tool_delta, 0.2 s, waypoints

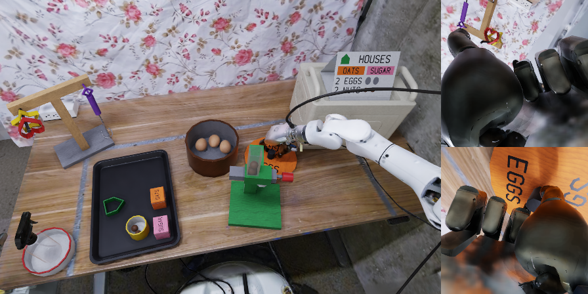R 194 851 618, 0 100 0, 66 0 -75, 24, tips 2 -155 238, 2 -189 240, 9 -149 145, 31 -153 139, 49 -153 126. L -549 643 240, 30 30 91, -92 -16 36, 85, tips -43 125 229, -45 225 226, -17 158 128, 3 162 122, 21 171 111. Camera 885, 0 80 61, 100 0 0

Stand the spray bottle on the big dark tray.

R500500500500500500476t500501500i500500500 L557484491521513500505i500501500
